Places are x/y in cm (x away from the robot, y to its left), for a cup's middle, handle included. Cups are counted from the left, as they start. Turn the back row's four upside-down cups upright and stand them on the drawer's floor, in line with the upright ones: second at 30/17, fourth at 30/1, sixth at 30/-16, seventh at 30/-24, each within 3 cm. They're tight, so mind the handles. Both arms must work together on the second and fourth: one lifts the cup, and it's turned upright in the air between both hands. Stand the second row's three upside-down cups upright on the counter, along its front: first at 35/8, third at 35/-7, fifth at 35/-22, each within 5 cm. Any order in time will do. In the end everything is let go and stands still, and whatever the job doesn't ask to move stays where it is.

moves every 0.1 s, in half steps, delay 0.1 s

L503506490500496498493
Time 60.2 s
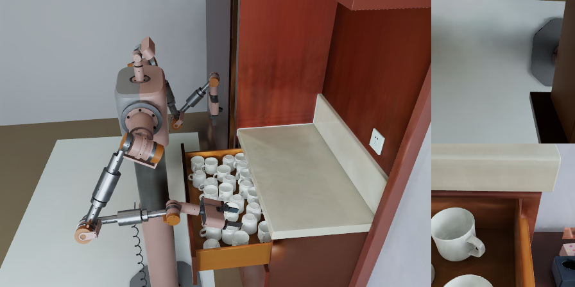C534 R523799543592536513514500401078e375774510 L493802749497600501514501401078e441787737

R499496504 L510508475501492494493
R499496504 L512510471501492494500
L512510471501492494500
L510508471501492494500
L510510469501492494500e486506498
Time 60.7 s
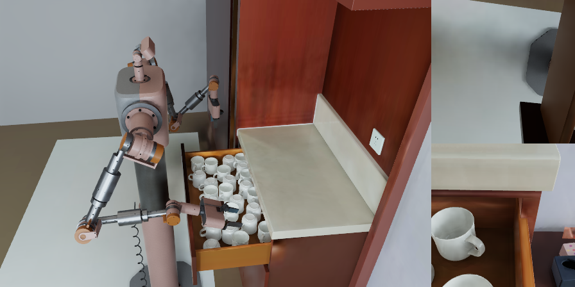C534 R523799543592536513514500401078e375774510 L495805745500600503523503403072e438789734

L512510469501492494500e485506504
L512510471503494494500
L510510471503492494500
L508508475501494494500
L510506473501494494500e492504503
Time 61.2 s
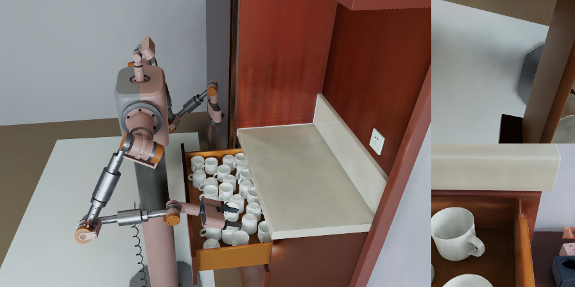C534 R523799543592536513514500401078e375774510 L497808739504600507532505405072e435790732

L512508471501492494500e493504507
L512510471501494494500
L510510471501492494500
L510510471501492494500
L510506473501494496500e497502510
